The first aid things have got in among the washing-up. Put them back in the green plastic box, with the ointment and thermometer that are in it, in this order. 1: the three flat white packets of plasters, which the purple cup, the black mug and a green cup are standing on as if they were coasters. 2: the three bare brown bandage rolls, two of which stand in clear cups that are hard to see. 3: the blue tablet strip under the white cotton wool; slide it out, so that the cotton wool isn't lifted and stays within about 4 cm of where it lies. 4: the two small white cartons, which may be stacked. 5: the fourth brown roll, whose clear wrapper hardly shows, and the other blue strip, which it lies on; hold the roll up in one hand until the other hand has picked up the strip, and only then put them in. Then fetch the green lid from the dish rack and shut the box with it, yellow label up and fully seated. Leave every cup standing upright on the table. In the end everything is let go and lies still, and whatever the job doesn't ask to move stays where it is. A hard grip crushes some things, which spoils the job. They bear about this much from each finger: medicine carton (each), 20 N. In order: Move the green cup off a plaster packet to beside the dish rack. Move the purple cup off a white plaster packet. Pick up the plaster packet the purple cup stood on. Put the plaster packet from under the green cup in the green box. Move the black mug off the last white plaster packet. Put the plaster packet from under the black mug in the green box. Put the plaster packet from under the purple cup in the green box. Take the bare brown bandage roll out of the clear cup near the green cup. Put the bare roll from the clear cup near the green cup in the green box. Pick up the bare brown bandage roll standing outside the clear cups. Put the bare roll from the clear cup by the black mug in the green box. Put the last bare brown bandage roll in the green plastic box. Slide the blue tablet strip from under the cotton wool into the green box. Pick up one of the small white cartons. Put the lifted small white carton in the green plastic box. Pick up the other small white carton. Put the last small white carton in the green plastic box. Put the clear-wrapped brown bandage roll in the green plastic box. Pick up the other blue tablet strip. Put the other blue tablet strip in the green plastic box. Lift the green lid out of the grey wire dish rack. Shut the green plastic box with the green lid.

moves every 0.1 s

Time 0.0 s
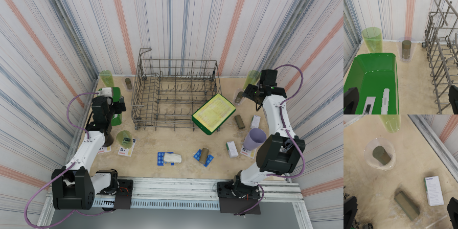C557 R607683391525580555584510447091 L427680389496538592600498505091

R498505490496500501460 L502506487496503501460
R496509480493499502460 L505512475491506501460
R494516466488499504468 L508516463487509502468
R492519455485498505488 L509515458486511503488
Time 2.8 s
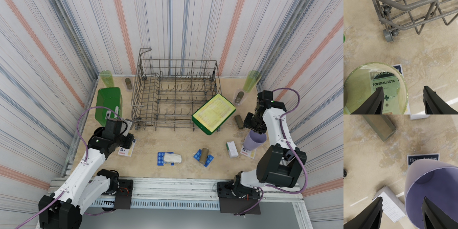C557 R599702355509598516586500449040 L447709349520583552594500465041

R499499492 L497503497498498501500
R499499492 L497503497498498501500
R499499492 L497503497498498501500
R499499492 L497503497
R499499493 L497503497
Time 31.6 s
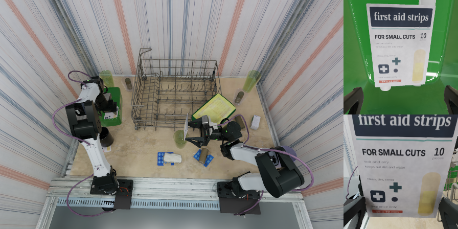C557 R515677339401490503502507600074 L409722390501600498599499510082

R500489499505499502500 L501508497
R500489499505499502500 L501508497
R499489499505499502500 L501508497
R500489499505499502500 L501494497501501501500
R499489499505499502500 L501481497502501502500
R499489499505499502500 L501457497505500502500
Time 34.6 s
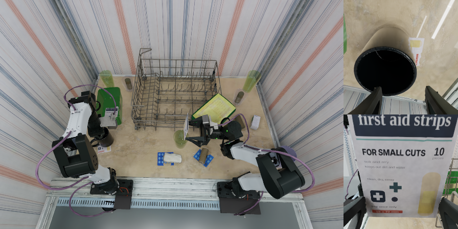C557 R515674339401489501501502600074 L410706350492600495529498404044

L493500489501516505500
L494499491502514505500
L494499491502512505500
L494501489501513505500
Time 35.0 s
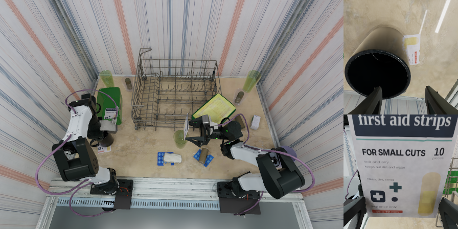C557 R515675339401489501501502600074 L410707348490599496516498401044

L494501489500513505500
L494502489501513505500
L494500490501510504500
L494498492501507504500
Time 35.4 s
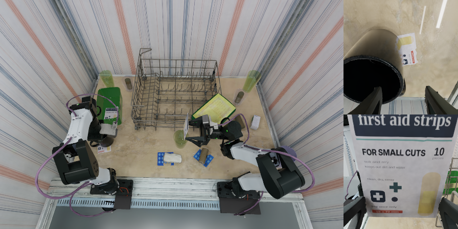C557 R515674339401489501501502600074 L410709346489599496507497400044

L494496495502504504500
L495497495501503504500
L495497495501502504500
L495497495501502504500
L495497495501502504500
L495497495501502504500
L496497494501502504500
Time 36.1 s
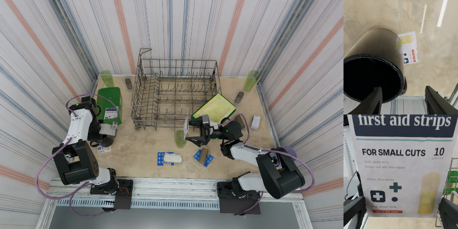C557 R515674339401489502501502600074 L409709346488599497505498400044

L496497494501502503500
L496497495501502503500
L497497496
L497498496
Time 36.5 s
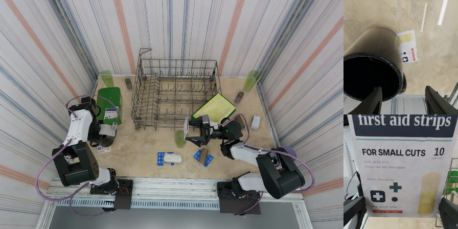C557 R515674339401489502501502600074 L409708346488599497504498400044

L497498496
L497498496
L497498497
L497498497
L497498497
L498498497
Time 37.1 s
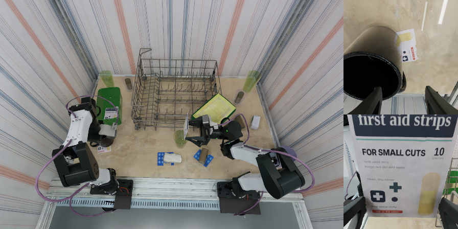C557 R515674339401489502501502600074 L409708345487599498504498400044

L498499497
L498499497
L498499498
L498498498
L498498498
L498498498
L498498498
L497505499
L496513499
L496520500
L497523501
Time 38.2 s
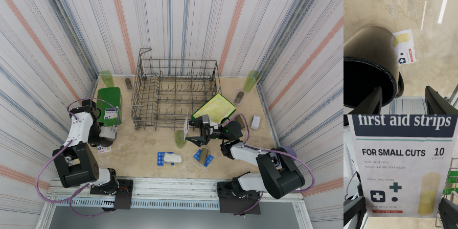C557 R515674339401489502501502600074 L408711344486599497504498400044

L497521504
L497519504
L497513505
L498509504
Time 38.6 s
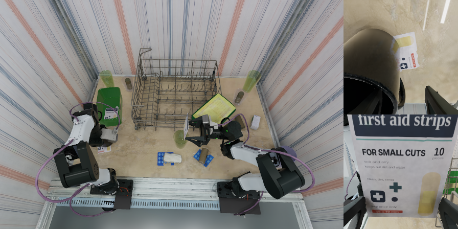C557 R515674339401489502501502600074 L408716344485599499503500400044

L498506503499500500460
L499506501499500500460
L499506499498500499478
L500506499498500499492
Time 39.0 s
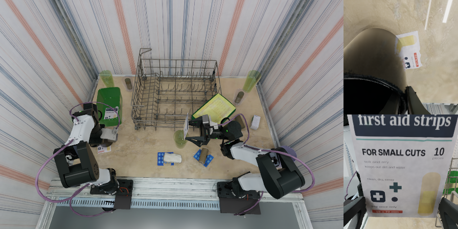C557 R515674339401489502501502600074 L408716345485599500503501400008

L500505499498500499492
L500505499498499499492
L499492500
L498479500
L487473504498494499492
L476469509499489500492
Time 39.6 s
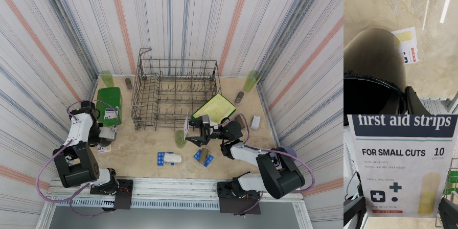C557 R515674339401489502501502600074 L406712345485599499506500400008

L465479514499484500492
L461489514499482499492
L460495515498480499492
L460496518499479500492
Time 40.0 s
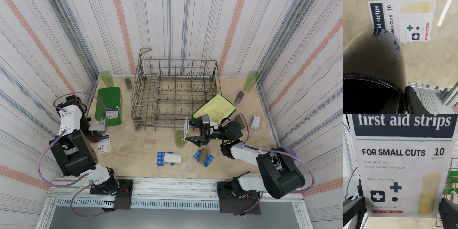C557 R515674339401489502501502600074 L393709350487599495524498403008

L465494526500481500492
L470494530501483501492
L479494534500488501492
L487495535500492500492
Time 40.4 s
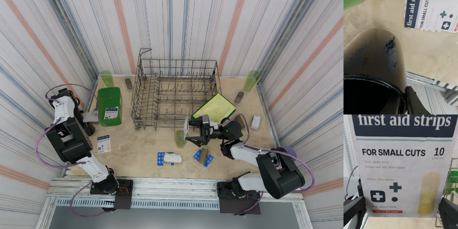C557 R515674339401489502501502600074 L384709360487599494537499407008

L493495535499495500492
L497496536499496500492
L501496538
L502497538
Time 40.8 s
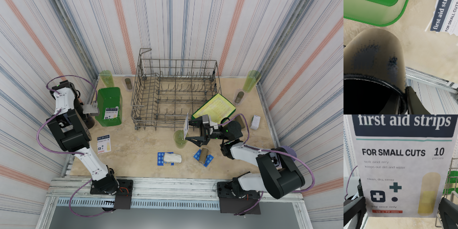C557 R515674339401489502501502600074 L382708371487599494539499408008

L501505533
L501513527
L502518516
L502519510
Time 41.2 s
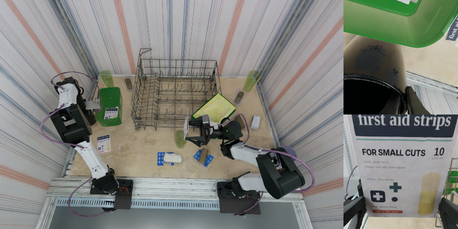C557 R515674339401489502501502600074 L382713378488599492540497408008

L501514509
L501513508
L501514507
L501515507
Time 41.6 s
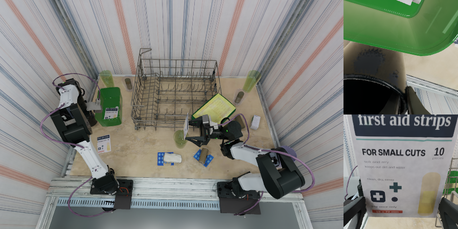C557 R515674339401489502501502600074 L382715378488599492541497409008

L501511508
L501509508
L501507507501499501524
L502507507500499501524
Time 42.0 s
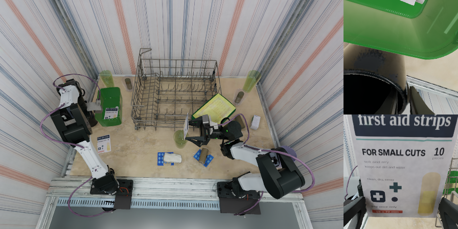C557 R515674339401489502501502600074 L382716379488599493541499409022

L502507506500499500519
L503507504
L504507504
L504507503
L504493503
L504479503
L505458501
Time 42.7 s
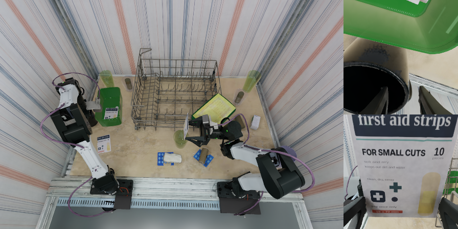C557 R515674339401489502501502600074 L381713380486599495541501409032

L507443496
L512459485498491497540
L517481475498483495540
L521501468500477494540
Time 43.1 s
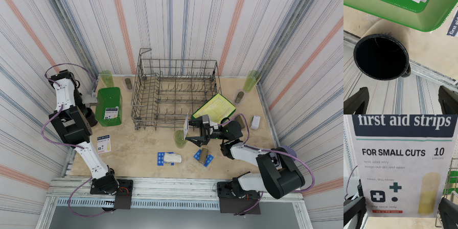C557 R515674339401489502501502600074 L382702378486599495547502412076

L522508468502474494520
L519509473507472495510
L515509481511471496500
L513510486512470496500
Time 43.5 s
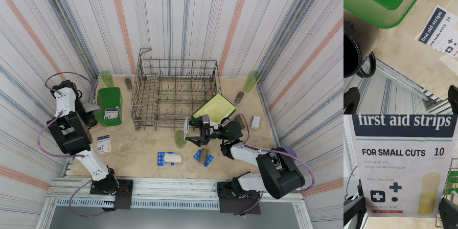C557 R515674339401489502501502600074 L387706365491599492567500426090

L513511490513470496500
L513512493513470496500
L514513494513470496500
L516515495513470497500
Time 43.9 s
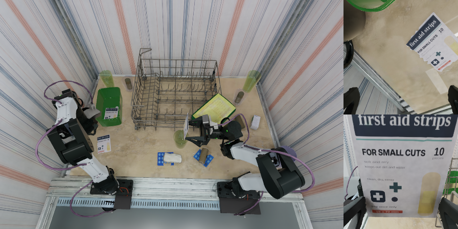C557 R515674339401489502501502600074 L391711358494600497584503446090

L517517495513470497500
L519519497513470496500
L519520501513470496500
L519520504514470496500
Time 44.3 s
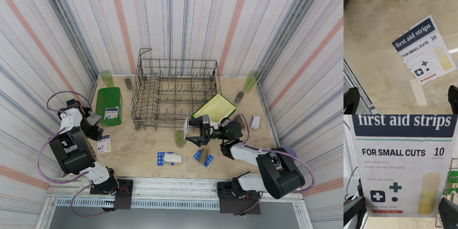C557 R515674339401489502501502600074 L396718352496600502596504472090

L518519505514470497500
L513511509512478497500
L512508510512480497500
L511508509511481497500
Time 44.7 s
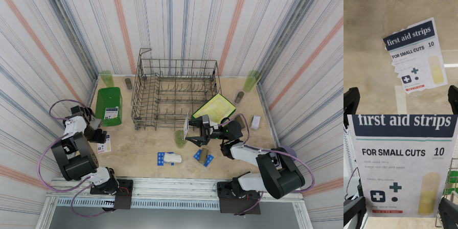C557 R515674339401489502501502600074 L400723349496600507600504495090

L513510505510482497500
L511506507508487497500
L509504509508489498500
L508503509508490498500
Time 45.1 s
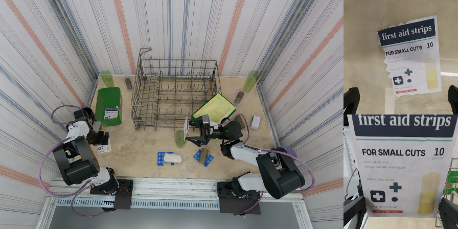C557 R515674339401489502501502600074 L402726347496599510600504508090

L509503506508490498500
L509503506508490497500
L508503507508491497500
L509504507507491497500
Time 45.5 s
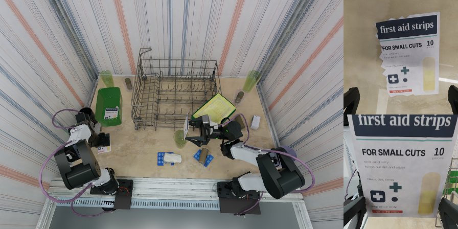C557 R515674339401489502501502600074 L403728345495599512599503517090

L508503507506493498500
L507500508506495498500
L505498510506497498500
L504498510505498498500
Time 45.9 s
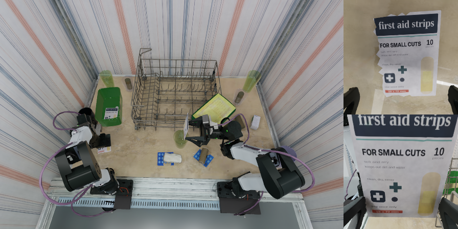C557 R515674339401489502501502600074 L404729345495599513598502521090

L504498510505499498500
L504499509504499498500
L504499509504499498500
L504499509504500498500
L504499509504500498500
L505499509504500498500
L504499509504500498500
L504499509504500498500
L504499509504500498500
L505499509504500498500
L505499509504500498500
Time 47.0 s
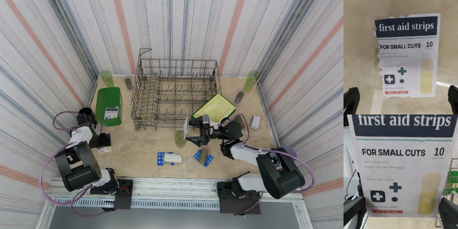C557 R515674339401489502501502600074 L404729345495599514598502522090

L504499508504500498500
L504499506503500499500
L503499506503500499500
L503499505503499499500
L503499505503499499500
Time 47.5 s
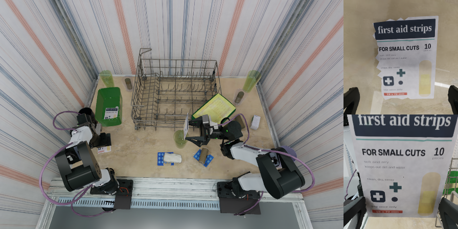C557 R515674339401489502501502600074 L404729346495599515598502522090

L503499505
L503499505
L503499505
L503499505
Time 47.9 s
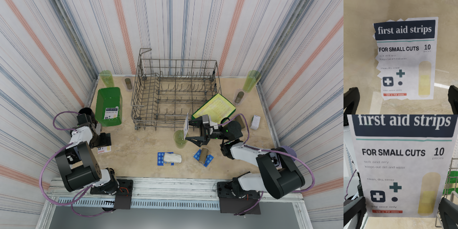C557 R515674339401489502501502600074 L405729346495599516597501522090

L503499504
L503499504
L502506507
L502514511502499499500
L502516510
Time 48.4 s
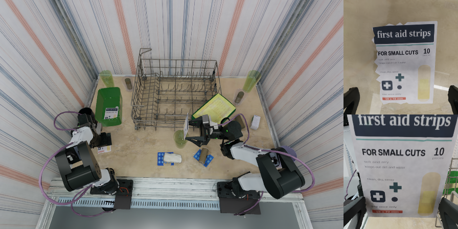C557 R515674339401489502501502600074 L405730347495598517597501523090

L502518507
L501515505
L501514505
L501514504
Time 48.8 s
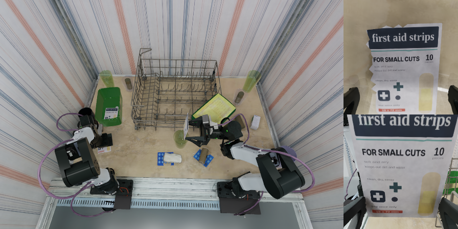C557 R515674339401489502501502600074 L405734348495598517597501523090

L502515503
L502512503
L502508503
L502506503
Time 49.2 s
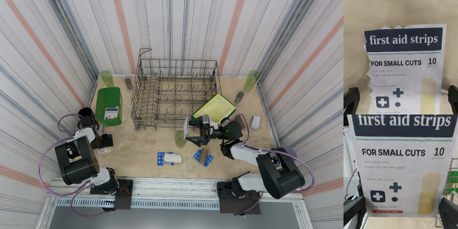C557 R515674339401489502501502600074 L404736348494598518597501523090

L503506502
L503506501499500498479
L503506500498500498479
L503506500498500498489
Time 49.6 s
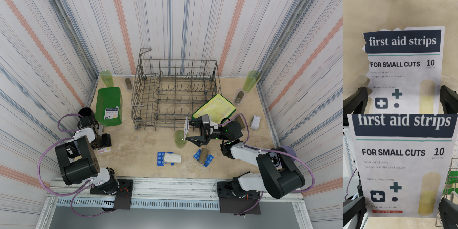C557 R515674339401489502501502600074 L404736348494598519597501523074

L503506500
L503506500
L503506500
L504494498498500498506
L505481496
L506464496500500498500
L506449497
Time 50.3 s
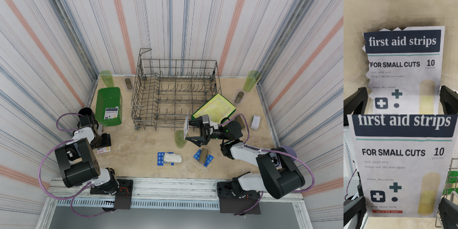C557 R515674339401489502501502600074 L405731348494598518597501523074

L507443502510501500500
L509447503515503500500
L510454514514504499500
L508456529512505498500
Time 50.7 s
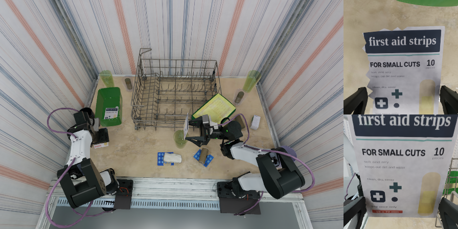C557 R515674339401489502501502600074 L406715350493594532598499522074

L504463542503505498500
L503470546497504497500
L503479542491503497500
L501484537488501497500
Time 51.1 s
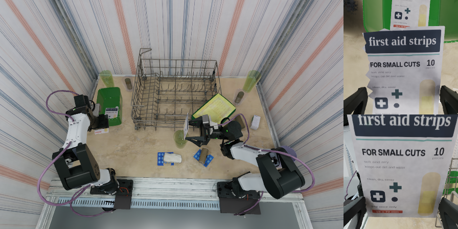C557 R515674339401489502501502600074 L408706366498595532599497515074

L500484535487500498500
L498485533487500499500
L498491531487500500500
L498496526486500500500
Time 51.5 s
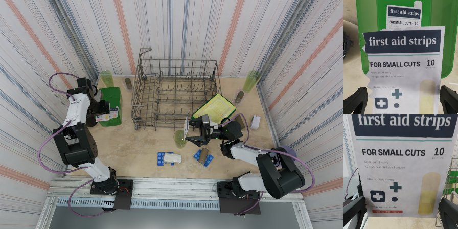C557 R515674339401489502501502600074 L408701381500597524599496513074

L499500521486500501500
L499501513488500501500
L499504508489500501500
L498506505490499501500
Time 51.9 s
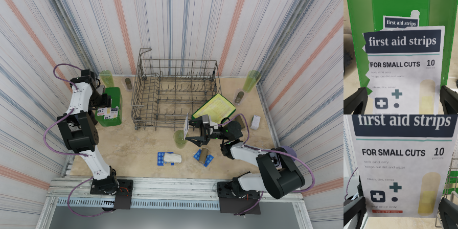C557 R515674339401489502501502600074 L408702388501599516599497512074

L498508506491499501500
L499509504492500501500
L499507504493500501500
L498506504494500502500
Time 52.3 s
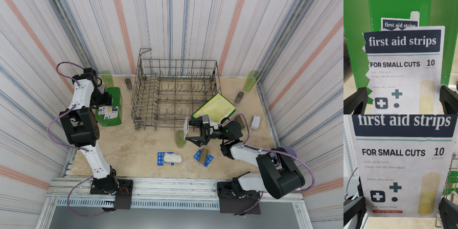C557 R515674339401489502501502600074 L409704391502599512599497512074

L498505505494500502500
L498506504494500502500
L498506502494500502500
L498505499495500502500
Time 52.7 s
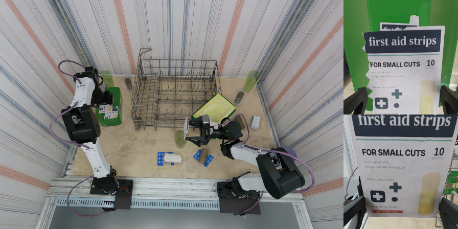C557 R515674339401489502501502600074 L409705393501600510599497512074

L498503498495499502500
L498502498496499502500
L498502498496499502500
L497503497496500502500
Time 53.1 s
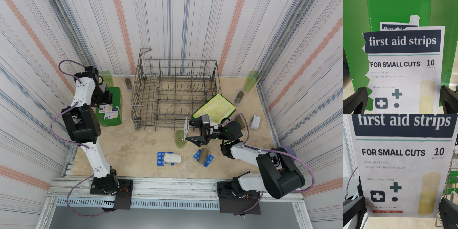C557 R515674339401489502501502600074 L409705393501600509599498512074

L497503497496500502500
L498503497496500501500
L497503497496500501500
L498503497496500501500
L498503498496500502500
L497503498496500502500
L497503498496500501500
L497503498496500501500
L497503498496500502500
L498503498496500502500
L498503498496500502500
L497503498496500502500
L497503498496500501500
L498503498496500501500
L498503498497500502500
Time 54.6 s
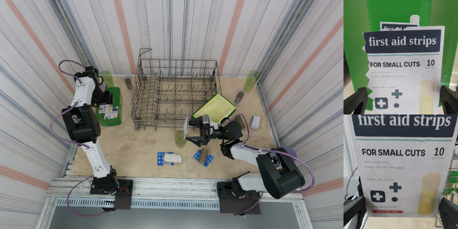C557 R515674339401489502501502600074 L409705393501600509599498512074

L498503497497500502500
L497503497497500501500
L497503497497500501500
L498503498497500502500
L498503498497500502500
L497513497495500501500
L497524497494500501500
L497535496492501501500
L497544496490501501500
L496545498491501501500
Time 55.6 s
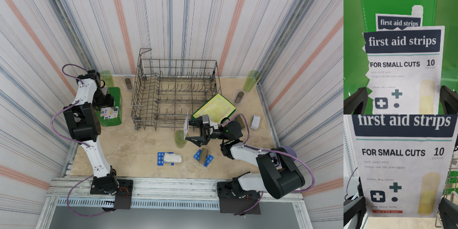C557 R515674339401489502501502600074 L409713392502600503599497512074

L496543500492502501500
L497535500495502502500
L497530500496502502500
L497521499497502502500
